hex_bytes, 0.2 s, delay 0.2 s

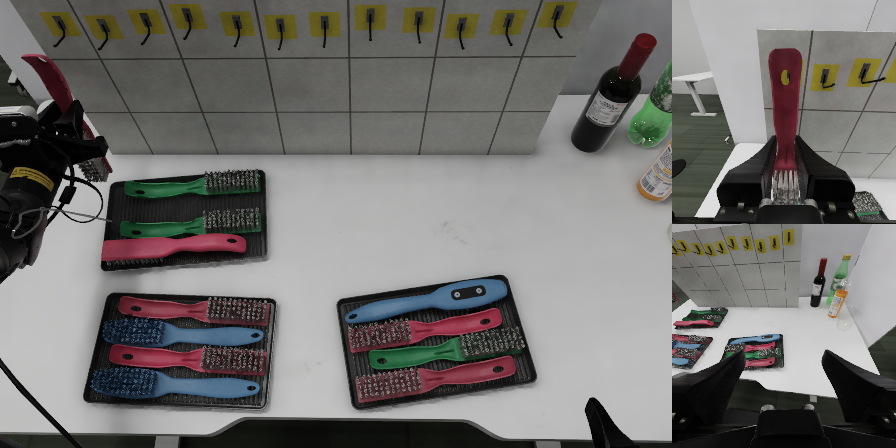R 285 595 99, -13 48 87, 99 10 10, 99. L -389 617 498, 1 19 98, 100 -2 -1, 22. Camera 853, -3 89 46, 100 3 0

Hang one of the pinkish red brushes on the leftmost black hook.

800800800800800800000800807801800800800FFF
